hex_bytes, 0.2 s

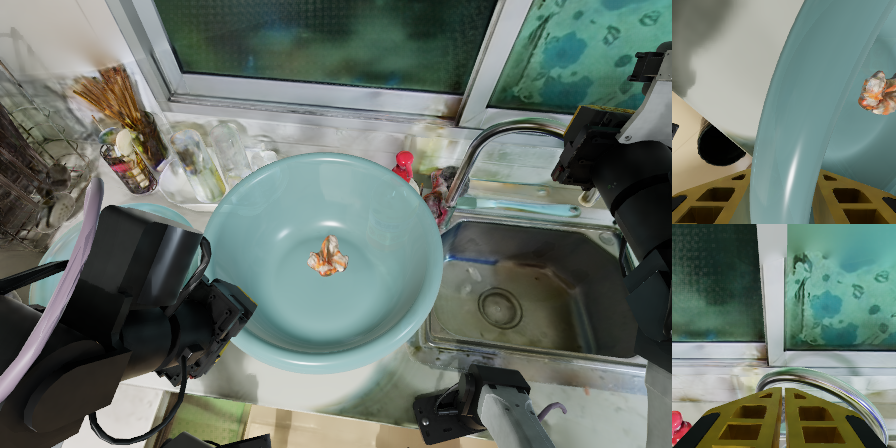R 272 255 299, 14 18 97, 99 0 -14, 0. L -124 422 133, 24 89 38, 62 -44 65, 25. Camera 713, 0 84 54, 100 0 0

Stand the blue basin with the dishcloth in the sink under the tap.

800800800800800800FFF6A688C8067E77CA89FFFF
